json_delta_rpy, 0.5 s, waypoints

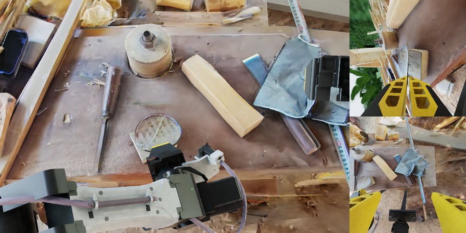R 270 -268 318, 46 2 -89, 1 -100 -1, 94. L 208 25 89, 75 24 -61, -56 -23 -79, 1. Camera -32 -10 927, 35 2 -94, 5 -100 0

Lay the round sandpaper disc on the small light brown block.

{"right": {"position": {"x": 0.0, "y": 0.0, "z": 0.1}}, "left": {"position": {"x": -2.2, "y": 11.6, "z": -27.2}, "rotation": {"roll": 3.0, "pitch": -0.2, "yaw": 0.1}, "grip": 0.00}}
